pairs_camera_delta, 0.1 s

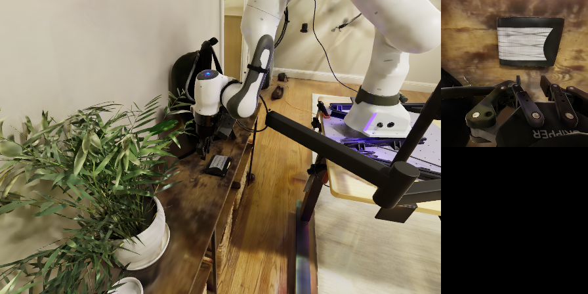R -65 31 921, -8 77 64, -30 59 -75, 40. Camera 656, 0 -79 -62

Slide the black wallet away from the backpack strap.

position x=-3 y=+30 z=+22 rotation rx=+0.0 ry=+0.7 rz=+0.6 grip=+1
